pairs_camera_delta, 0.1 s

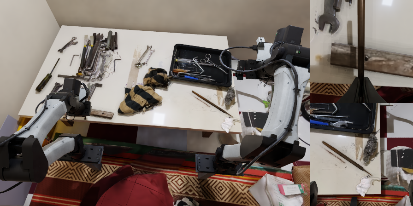R 364 -110 701, 3 1 100, 100 6 -3, 98. L -338 42 897, 0 21 98, 100 2 0, 6. Camera 863, 2 -49 -87

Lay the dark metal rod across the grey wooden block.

R: position x=+0 y=+0 z=+0 rotation rx=+0.1 ry=+0.0 rz=+0.0 | L: position x=-3 y=+11 z=+9 rotation rx=-1.9 ry=-1.1 rz=+0.6 grip=-6
